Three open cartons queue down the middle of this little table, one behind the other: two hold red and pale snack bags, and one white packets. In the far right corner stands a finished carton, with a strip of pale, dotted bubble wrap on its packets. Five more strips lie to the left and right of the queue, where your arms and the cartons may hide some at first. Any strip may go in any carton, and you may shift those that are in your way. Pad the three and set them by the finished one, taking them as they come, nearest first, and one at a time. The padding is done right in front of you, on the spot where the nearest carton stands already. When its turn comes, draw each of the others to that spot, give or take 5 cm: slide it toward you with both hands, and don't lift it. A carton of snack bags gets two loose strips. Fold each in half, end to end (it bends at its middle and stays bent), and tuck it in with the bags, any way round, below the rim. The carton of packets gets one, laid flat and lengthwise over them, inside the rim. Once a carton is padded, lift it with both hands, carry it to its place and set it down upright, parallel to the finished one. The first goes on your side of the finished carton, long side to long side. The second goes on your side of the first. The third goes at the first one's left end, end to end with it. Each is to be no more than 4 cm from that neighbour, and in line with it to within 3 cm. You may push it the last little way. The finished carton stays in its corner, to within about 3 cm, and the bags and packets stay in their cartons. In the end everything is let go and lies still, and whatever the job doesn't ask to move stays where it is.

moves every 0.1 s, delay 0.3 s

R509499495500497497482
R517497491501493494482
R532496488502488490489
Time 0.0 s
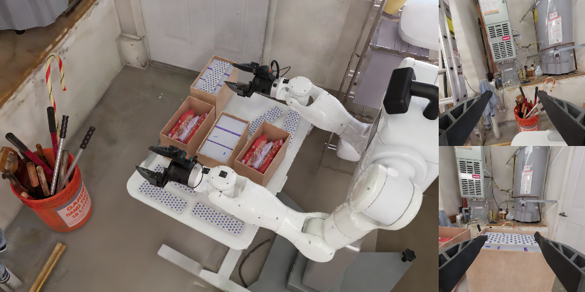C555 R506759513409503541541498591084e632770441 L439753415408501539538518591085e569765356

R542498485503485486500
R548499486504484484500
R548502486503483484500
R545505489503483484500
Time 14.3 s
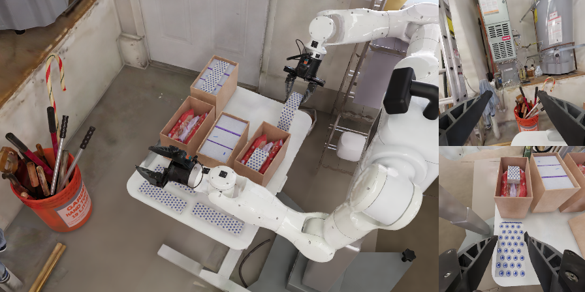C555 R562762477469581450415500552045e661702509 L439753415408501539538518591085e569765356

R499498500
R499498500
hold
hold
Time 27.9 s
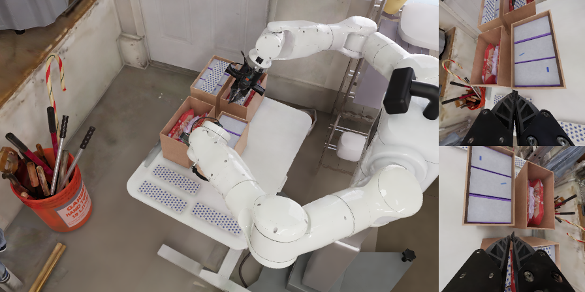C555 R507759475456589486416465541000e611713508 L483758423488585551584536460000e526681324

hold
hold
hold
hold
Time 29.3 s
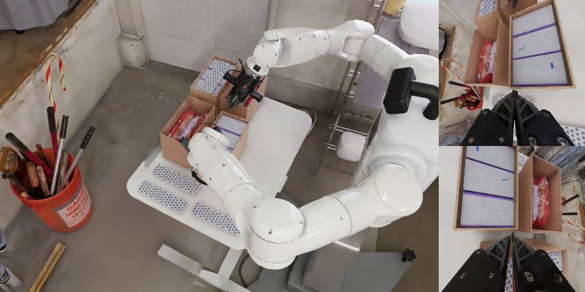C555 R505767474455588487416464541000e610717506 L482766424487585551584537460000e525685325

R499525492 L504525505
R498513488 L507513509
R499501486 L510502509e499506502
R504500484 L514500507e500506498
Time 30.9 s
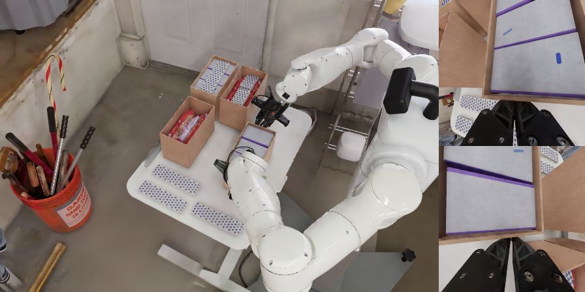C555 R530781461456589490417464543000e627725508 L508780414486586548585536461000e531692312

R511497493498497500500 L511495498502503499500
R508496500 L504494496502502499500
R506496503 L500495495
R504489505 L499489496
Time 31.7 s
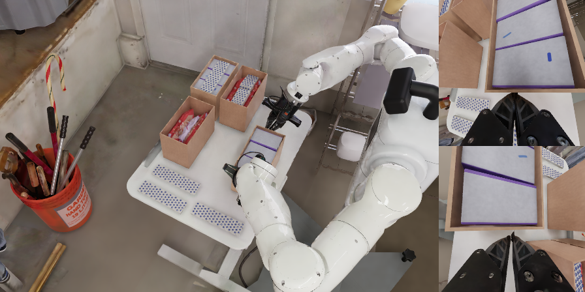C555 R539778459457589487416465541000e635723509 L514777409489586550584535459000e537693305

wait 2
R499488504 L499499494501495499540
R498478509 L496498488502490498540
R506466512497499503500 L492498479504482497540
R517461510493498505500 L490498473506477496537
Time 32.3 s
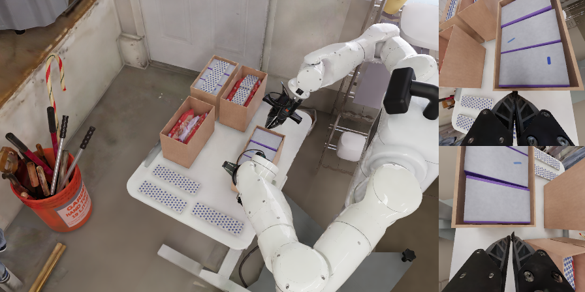C555 R539775459456589487416465541000e636721510 L514774409488586550585536460005e539693303

R522469508493498505500 L491500471506474495524
R522481504494498504500 L491501473506473494511
R514493502497499502500 L492506480506474494500
R505499503 L492510484506474495500
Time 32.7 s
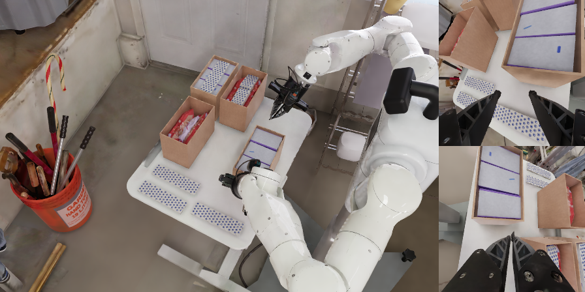C555 R543762462454586479416465542000e643715511 L510773400478583551593533487059e546695296

L495515487505474495500
L497517489506474494500
L497517492506475494500
L497517491505475494500
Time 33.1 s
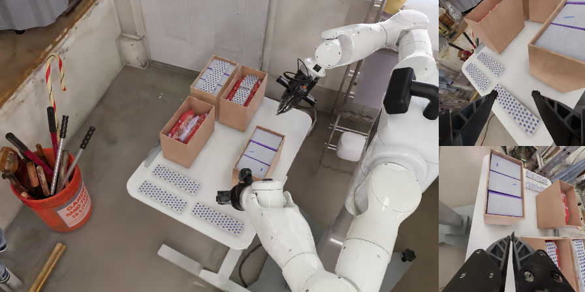C555 R548759463452584475417464542000e652710511 L505775392464580547593526527065e552697292

L497517491505475495500
L496518491505474495500
L496518492505475494500
L496517492505477495500
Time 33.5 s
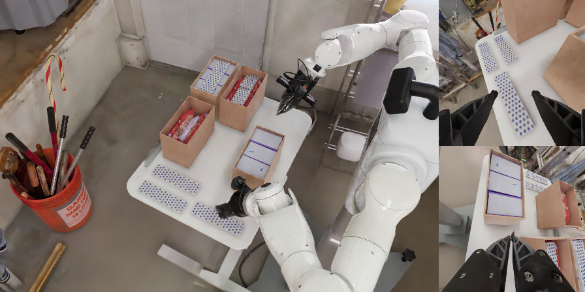C555 R548759463452584475417464542000e652710511 L503781388453580539577515562065e549697294

L496512493504482496500e492508507
L498509495502487497500e495508505
L499506498501493499500
L501504500
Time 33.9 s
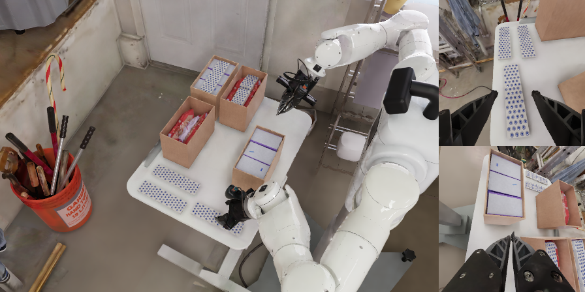C555 R548759463452584475417464542000e652710511 L501787385447580527552505586065e544698298

hold
hold
hold
L494504504
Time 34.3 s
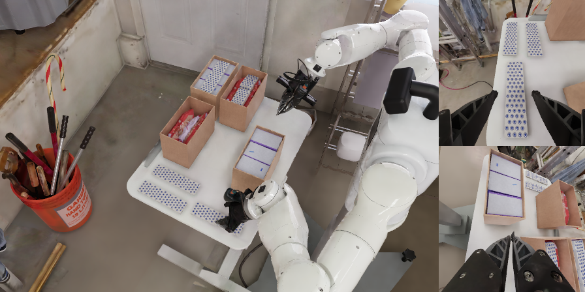C555 R548759463452584475417464542000e652710511 L500789384447581524544502590065e542700299

L488507508
L482513513
L478518517
L483520512
L491521506
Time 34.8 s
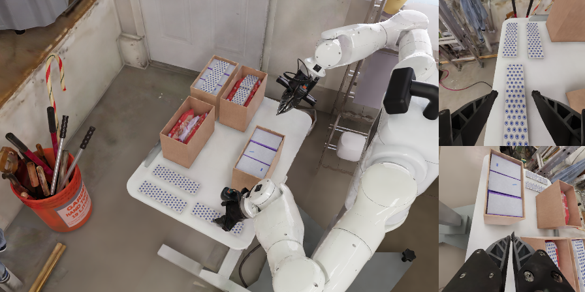C555 R548759463452584475417464542000e652710511 L497791386446581524544503590065e540701302

L497520501
L501518500
L501511499
L501505499
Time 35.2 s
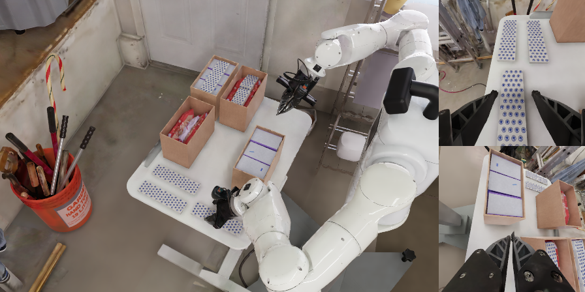C555 R548759463452584475417464542000e652710511 L491798391446581524544502590065e534704309

hold
hold
hold
L501500500501500499469
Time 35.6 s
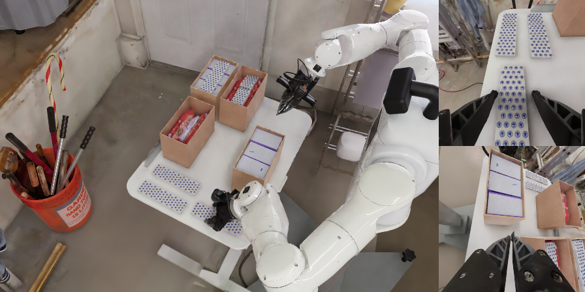C555 R548759463452584475417464542000e652710511 L491801390446581524544503590065e533705310

L501500500501500499469
L500500499500500500480
L500500500500500500490
L500500500500500500490
L500500500500500500490
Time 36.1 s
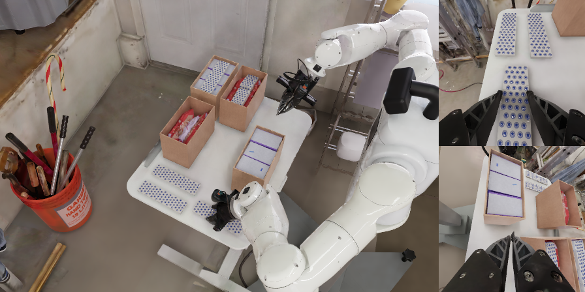C555 R548759463452584475417464542000e652710511 L491801391447581525544502590046e533705310

L500489500500503500490
L500478500500507500490
L498456501500511500490
L498441502500514501490
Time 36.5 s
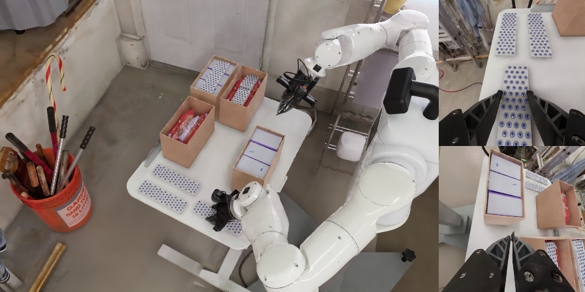C555 R548759463452584475417464542000e652710511 L491801390447581525545502589046e534704309

L498433504502520502490
L501434504502524501490
L505448502501526502490
L508462504501528502490
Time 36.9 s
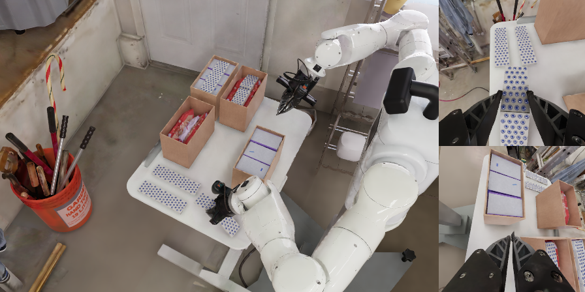C555 R548759463452584475417464542000e652710511 L493785390454583533561502579046e541699301

L514478502500529500490
L512483501500528501490
L515488501499528501490
L515488502500529500490
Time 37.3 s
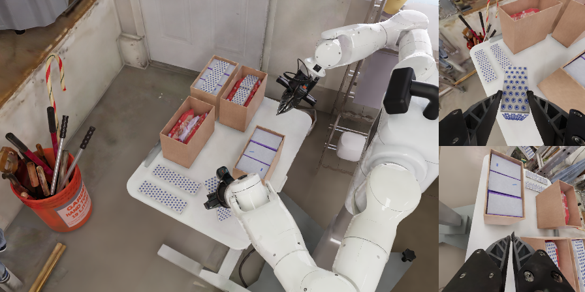C555 R548759463452584475417464542000e652710511 L498768392472582550588502547046e551696293

L515488503500529500490
L514488502499529501490
L515488503500529501490
L514489503500528500490
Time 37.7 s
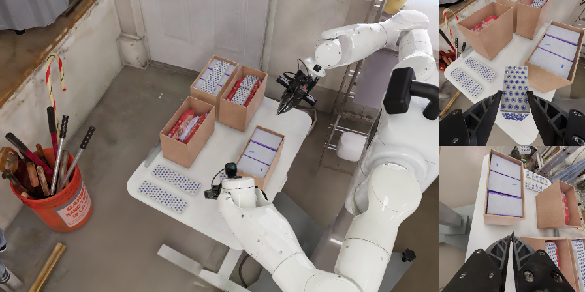C555 R548759463452584475417464542000e652710511 L506763393496582556600501506046e551695292

L511492502499521500490
L507493502499516501490e490503508
L503496501500508501490e495505504
hold
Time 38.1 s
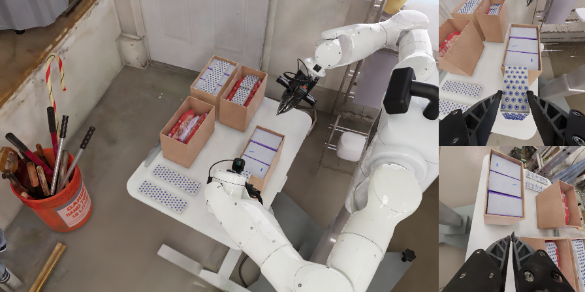C555 R548759463452584475417464542000e652710511 L513759394518583553594501466046e546694296

hold
hold
hold
hold
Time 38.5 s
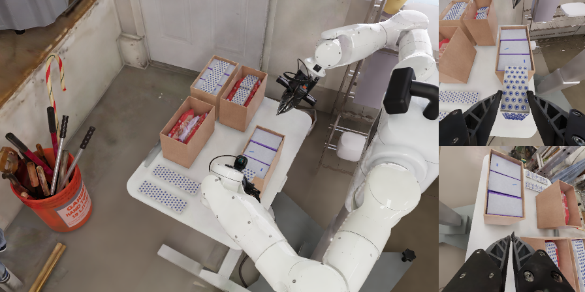C555 R548759463452584475417464542000e652710511 L514758394523583551590501457046e544695298

hold
L505500510
L511501520
L521503533
L525504540
L528504544500501499490
L527504544
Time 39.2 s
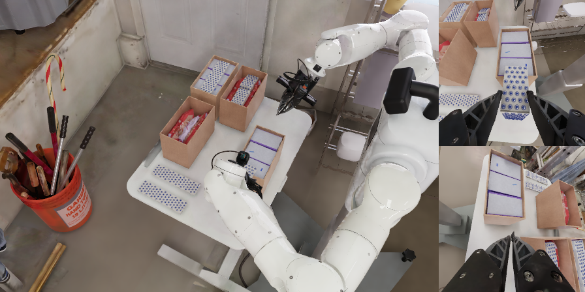C555 R548759463452584475417464542000e652710511 L516758400522583551591502458046e542695300

L526507542
L525509541
L524511540e480515532
L523512539e482517534
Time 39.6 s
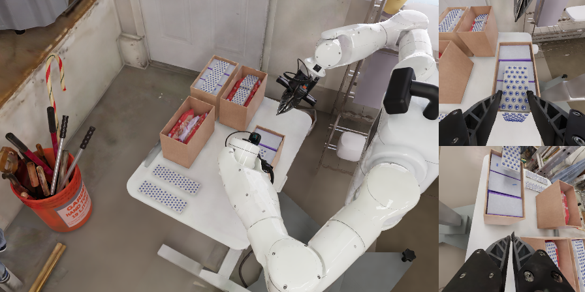C555 R548759463452584475417464542000e652710511 L525760417522583551591502458046e533696309

L519513533
L515514526
L507514512
L503513500
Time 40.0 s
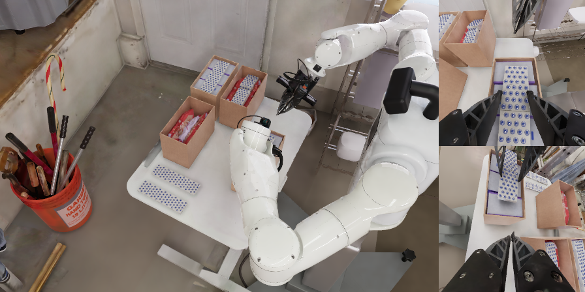C555 R548759463452584475417464542000e652710511 L533764433522583551591502458046e526700321

L500508497
L500504498
hold
hold
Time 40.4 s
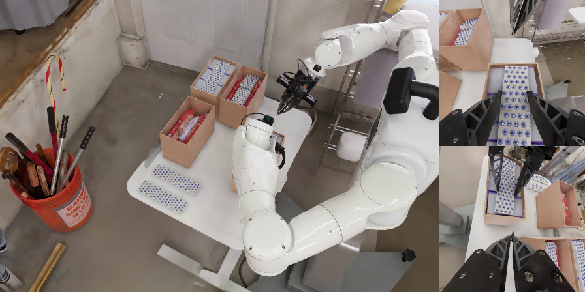C555 R548759463452584475417464542000e652710511 L536768437523583551590502457046e524703326

L500501499500499500514
L500501499500499500514
L501501499500500500510
hold
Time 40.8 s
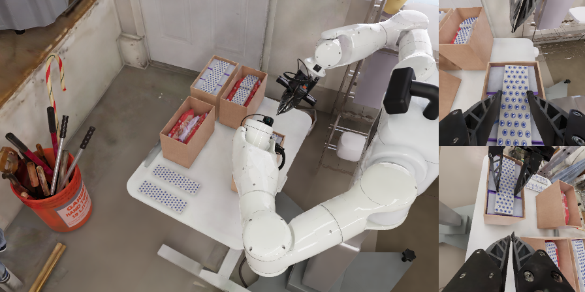C555 R548759463452584475417464542000e652710511 L536769437522583551590502457047e524703326

hold
hold
hold
L499491498
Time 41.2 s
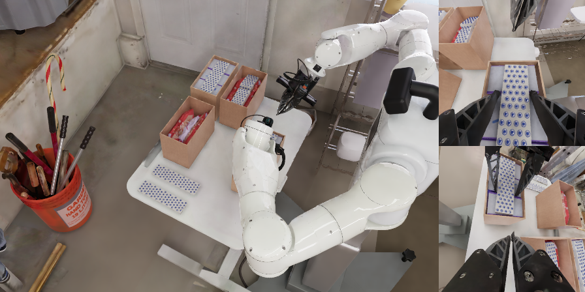C555 R548759463452584475417464542000e652710511 L536769437522583551591502458058e524703325

L497482495
R499501497 L490476483500499504500
R498503494 L484475471500499509500
R497504490500499500500 L478485456500499516500
R497506487 L475495448500498520500
R496506486499498499500 L479501448500498518500
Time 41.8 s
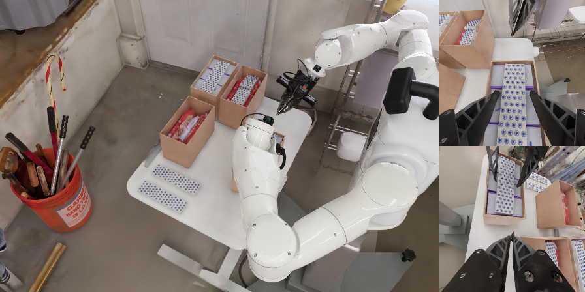C555 R547759462451584475417464542000e651711511 L534763432520584551591504458058e527700320

R496506486 L482501453500499515500
R497504490 L486501465499499511500
R497503492 L490501476499499508500
R498502496 L496500489500500504500
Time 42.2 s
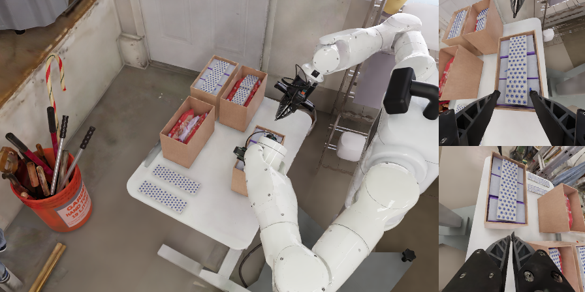C555 R546761458452584474416465541000e648713511 L524761412497586551587528459058e539696303

R499501498 L499500496
hold
hold
hold
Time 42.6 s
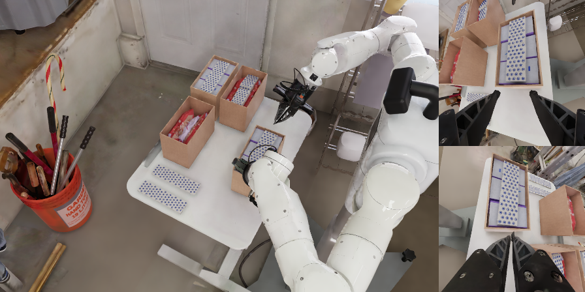C555 R545762455452584474416465541000e645715511 L521761404488586550585535460058e547696295

R498509499 L499508503500500500460
R497517499 L498517505500500500460
R499527498 L499527504500500500460
R500533498 L500532502500500500474
R499526494 L504526503499500499489
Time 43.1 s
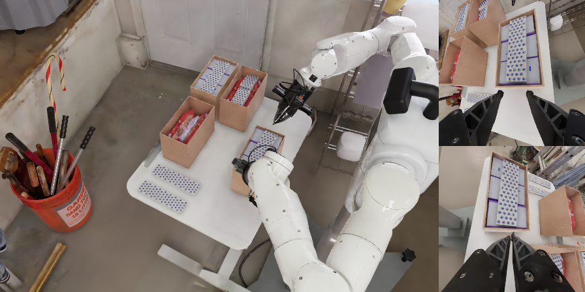C555 R544764455452584474416464540000e645716511 L520763405488585551584536460036e546696296

R498517490 L506517507
R496504489 L505504509
R498497488 L505497508
R499482489 L506481507
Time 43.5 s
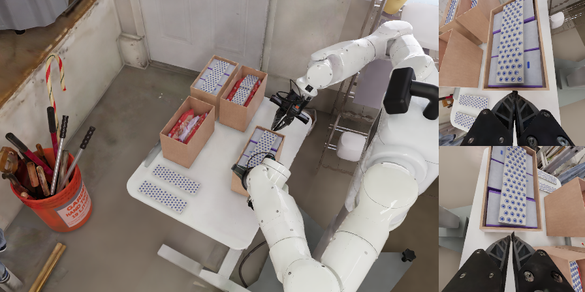C555 R543774455452584475416464541000e644719510 L521773406487585551584536460000e543698298

R500469490 L506468507
R498466491499498502500 L504465509503503500500
R499470491499498502500 L504470508503503501500
R500482490499497502500 L506482507502502500500
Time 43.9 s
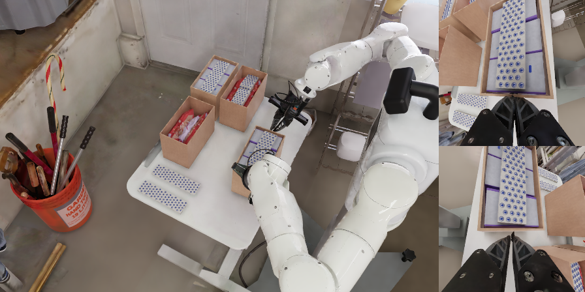C555 R542772454453585476416466542000e641720510 L521771407487587548586534461000e542698300

R500491490499497502500 L506491507502502500500
R502497490499497501500 L507496507502503500500
R502497490499497501500 L507496507502503500500
R502497490498497500500 L507496507502503500500
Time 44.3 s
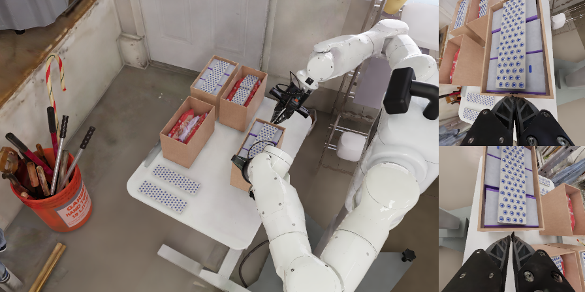C555 R542763454452585477417464543000e640718511 L520763407486586548585535462000e543696299

R502497490498497500500 L507496507502503499500
R502497490498497500500 L507496507502503499500
R501497490499497501500 L507496507502503500500
R501497490499497501500 L507496507502503500500
R504498501499497501500 L510497518502503500500
R508499511498497501500 L514498528502503500500
R512500526 L520498543502504499500
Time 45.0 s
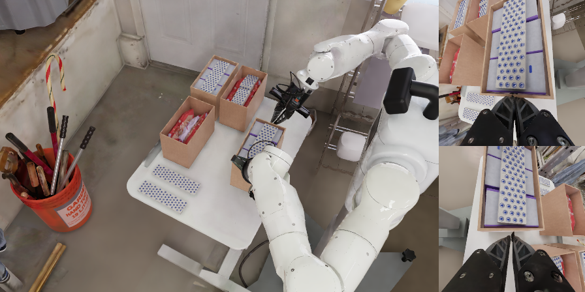C555 R542763454452585477417464543000e641718511 L520763407486586548585535462000e542696300

R515501536 L522499552502504499500
R517502544 L525499560502504499500
R518503545 L526499562502504499500
R517503547 L526499564503504499500
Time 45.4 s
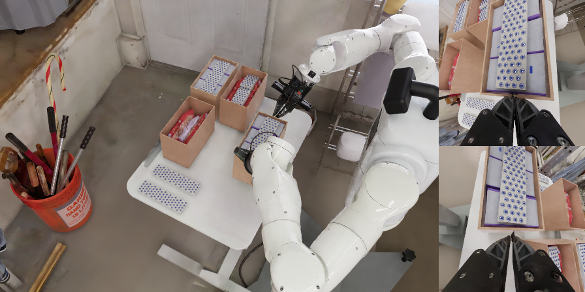C555 R545763464451584476417464542000e649713511 L522764417485587548586535462000e535697308

R517503547 L525499564503504499500
R517503546 L526499564503503499500
R517503545 L525498563503503500500
R516504542 L522498561502503501500
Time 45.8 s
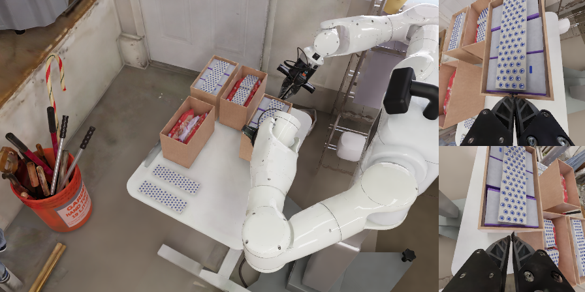C555 R551765485451584477417463541000e662702509 L529765438486587548585535461000e523702331

R515504541 L521498560502502500500
R510513525 L516506544502502500500
R505521511 L512514529503502500500
R501522497498498500500 L508517516503502500500e502495516
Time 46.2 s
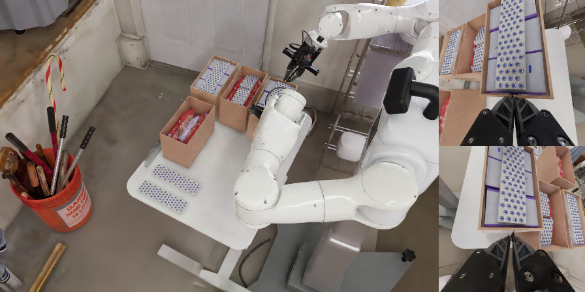C555 R558766508452585477417463541000e667697507 L536767460487587548585534461000e519702354

R498519492 L508514510e501489512
R498511492497498501500 L502505504
R500508494497497501500 L501502500
R501500496497498500500 L499497495
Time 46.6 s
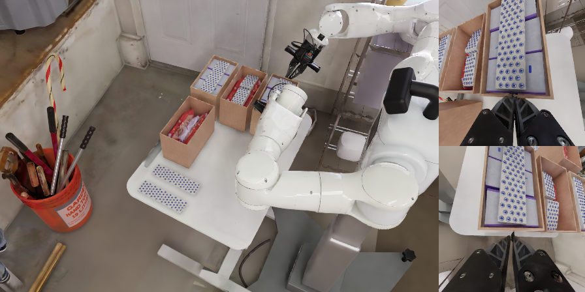C555 R561773516452585478417464542000e667697507 L539774469487586549585535460000e520702365

R502494501 L499492492e499476496
R502477504 L499475494e500464497
R501462506 L495461496
R500461506 L496462500
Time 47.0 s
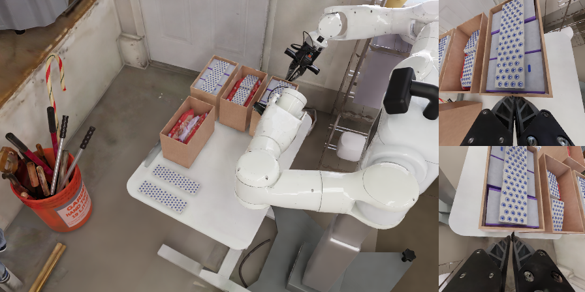C555 R562775515453584474416465541000e666698507 L540775468489585551584535460000e520699364

R499469504 L498470501
R500484501 L500484500e503479501
R499493501 L500493501e503484502
L498499500
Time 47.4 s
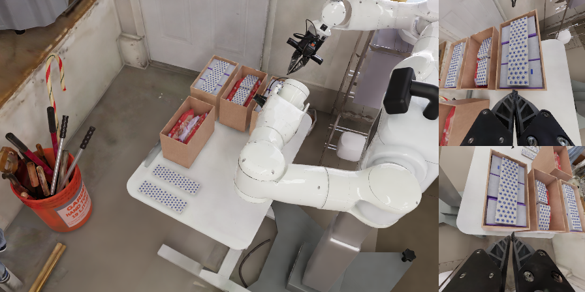C555 R563764517453584474416465541000e667696506 L539763466488585551584536460000e520688363

hold
hold
hold
R488499497 L488500497
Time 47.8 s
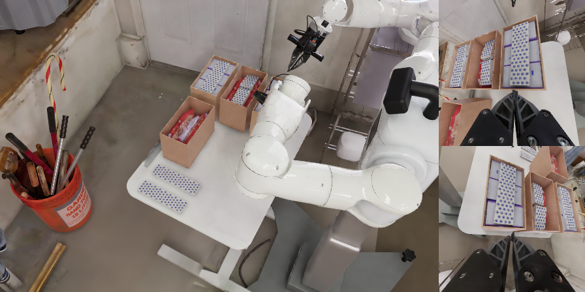C555 R563761517452584474416465541000e667696506 L539760466488585551584536460000e521683362

R477499493501500500500 L476499493
R465498488502500500500 L462498489
R459497487 L457498488e503482484
R448496484501500501500 L447498485e503483482
R442496483502501501500 L439497482
R438495479501501501500 L435498481
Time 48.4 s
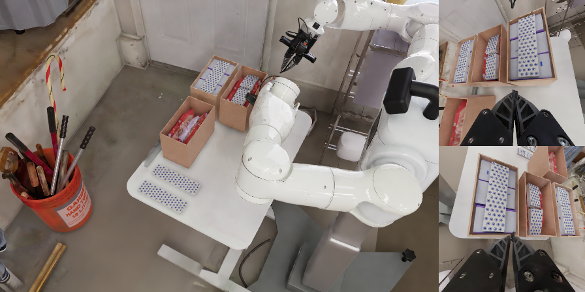C555 R554761515454585477416465541000e660703509 L530760464489585551584535459000e521681358

R438496479501500500500 L435498480499499500500
R439497480502500499500 L435498480
R439496480502501499500 L434497481e498508493
R438496480 L435498481500499501500e497512497
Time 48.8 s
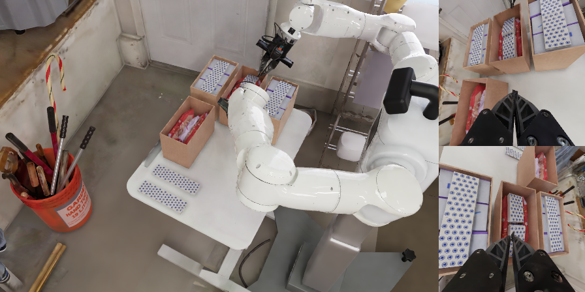C555 R531761508453586480416465542000e640714511 L507759458490585551584535458000e522677351

R439497480502501500500 L437499482
R441498481502501499500 L438500481
R441497481502501499500 L438501481
R449497485 L446501484500500500500
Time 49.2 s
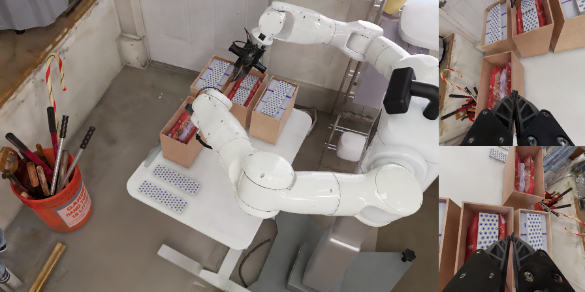C555 R507760501454587483417465542000e615718507 L482758450490585551583535457000e521679350

R456498487502501499500 L454501486
R465499491 L463502488
R469498490502501499500 L468502490
R483499496 L482502495
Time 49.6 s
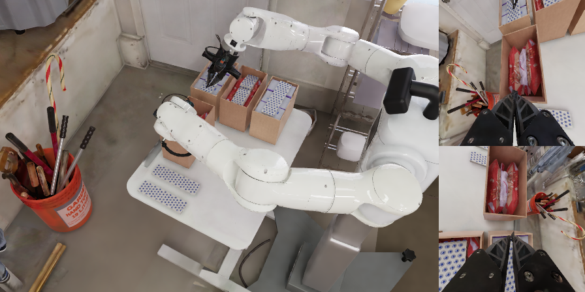C555 R486759495455588486417465543000e594714497 L460757444490585552583536457000e520683356

R494500499 L494501499
R500501502
hold
hold
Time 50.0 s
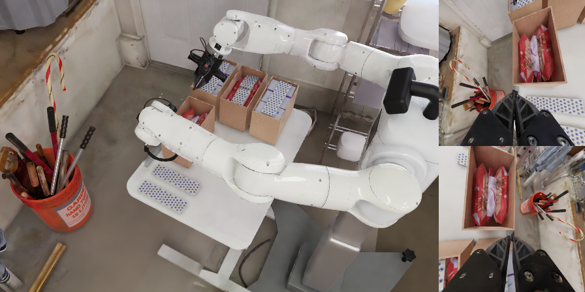C555 R476758491456589488417465543000e583710489 L450757441489585551583536458000e520688362

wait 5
R499510500 L500511503
R498519500 L501520507
R500530499 L501532506
R500534498 L500536503
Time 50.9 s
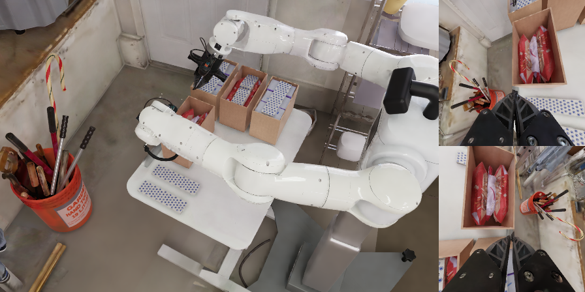C555 R476759492456589488417464543000e583710489 L450758441489585551583536458000e520689363

R501524498 L500526500
R500522497 L501525500
R498524496 L499527502
R498520491 L503522505
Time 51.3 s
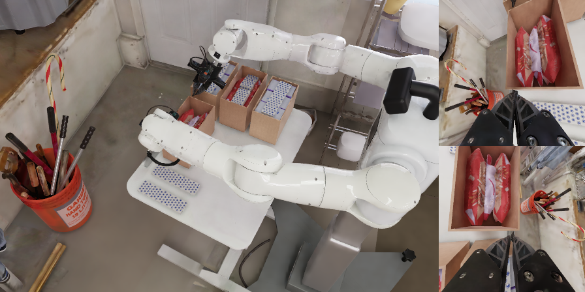C555 R475769492456589488417464543000e583714488 L451769443490585551583535458000e520695366

R497510487 L505511509
R498501485 L507501507
R502500481 L513500506
R513500474498497501500 L525500497
